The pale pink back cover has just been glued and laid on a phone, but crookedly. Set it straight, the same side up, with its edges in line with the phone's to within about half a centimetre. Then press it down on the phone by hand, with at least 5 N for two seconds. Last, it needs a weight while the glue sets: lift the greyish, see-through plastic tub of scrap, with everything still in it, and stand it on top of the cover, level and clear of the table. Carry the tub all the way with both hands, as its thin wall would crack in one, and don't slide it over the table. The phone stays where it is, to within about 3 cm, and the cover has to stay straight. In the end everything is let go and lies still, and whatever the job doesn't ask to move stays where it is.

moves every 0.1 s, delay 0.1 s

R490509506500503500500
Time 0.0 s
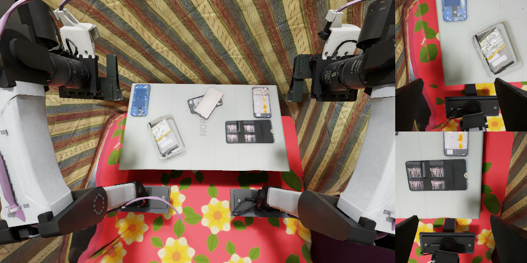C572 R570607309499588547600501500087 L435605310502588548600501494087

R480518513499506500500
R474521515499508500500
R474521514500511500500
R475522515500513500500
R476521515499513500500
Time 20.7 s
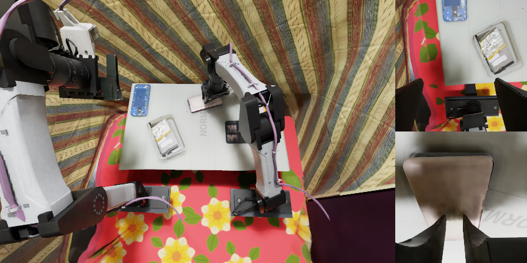C572 R507675342500600500532500405020 L435605310502588548600501494087

R501509499
R501509499
R501509499
R501509499
R500509499
R500509499
R501509499
R501509499
R501509499
R501509499
R501509499
R501509499
R501509499
R501509499
R501509499
R501509499
R501509499
R501510499
R501511499
R501511499
R501511499
R501511499
R501511499
R501511499
R501511499
R501511499
R501511499
R501511499
R501511499
R501511499
R501511499
R501511499
R501511499
R501511499
R501511499
R501511499
R501511499
R501511499
R501511499
R501511499
R501511499
R501511499
R501511499
R501511499
R501511499
R501511499
R501511499
R501511499
R501511499
R501507498 L505510502499506500460
R501504497 L510519504498512500460
R501501497 L514526505497517500460
R501497497 L518526504497520500471
R501487497 L519525504498522500480
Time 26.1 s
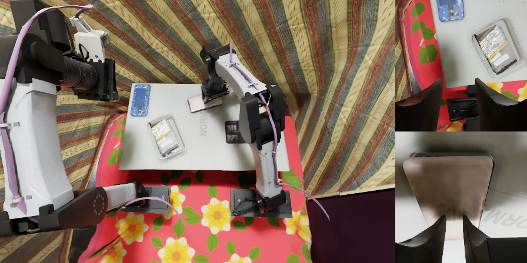C572 R507675342499600500532500405020 L437612312506590544599500486032

R501476498 L520524504499523499494
R497462497 L519523503499522499500
R491452499504499503500 L518522503499521499500
R490457498505499503500 L515517502499518499500
R483459488506498505500 L515517503499518499500
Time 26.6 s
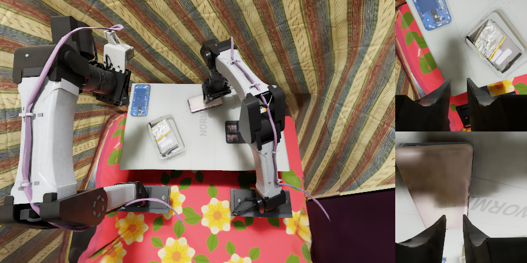C572 R508670338502600495532494405020 L442622314515591537593499464019

R478459478507497506500 L516521505499518499500
R480464475505498505500 L515520504498516499500
R479474470504498505500 L515522504497517498500
R480486466502499505500 L515523505497517498500
R483490467501500504500 L515521504498516498500
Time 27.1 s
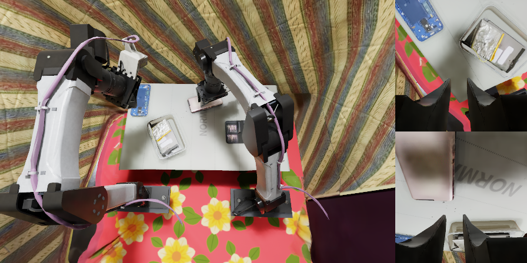C572 R502661330499600500537500407020 L446629315521592533586498449019

R480488466501500505500 L516522504497517498500
R479487466502500506500 L516523504498518499500
R481487469502500505500 L515521504498516499500
R480487467502500505500 L515523503497517498500
R480488465502501505500 L515523504497517498500
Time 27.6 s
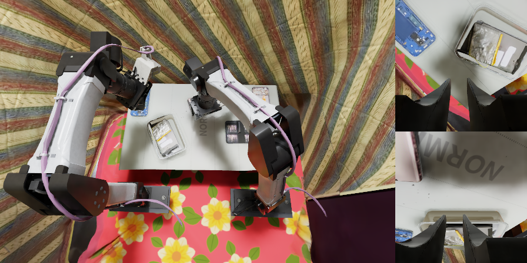C572 R496662316497600501541502409020 L450637317526593525576496435019

R482488468501501505500 L514522503497516498500
R481488467501501505500 L514523502497517498500
R480490466501501505500 L514524503498517498500
R483491468500501505500 L513522502498516498500
R482490468500501505500 L512524501497516498500
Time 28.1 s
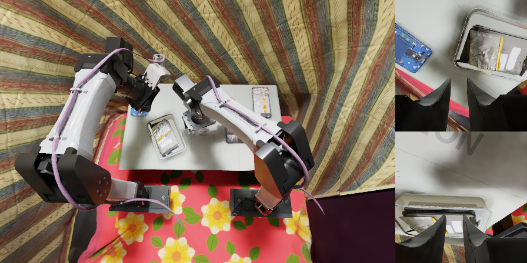C572 R489662302494600502543505410020 L453645319530594517564494423019

R483490469501501505500 L510523500498516497500
R482490469501500505500 L510523500498516497500
R487490479500501504500 L509516499498512497500
R490490484500502504500 L509514499499511497500
R491491485500502504500 L508513499499510497500
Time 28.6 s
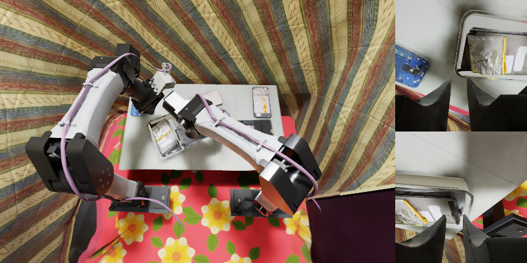C572 R484662291491600503545507411020 L454652319532594510552492415019

R490491483500501504500 L508514498498510498500
R490490485500501504500 L507513499498509498500
R492490487500501503500 L507512499499509498500
R493490488500501503500 L507511499499508497500
R493490489500501503500 L507510498498507497500
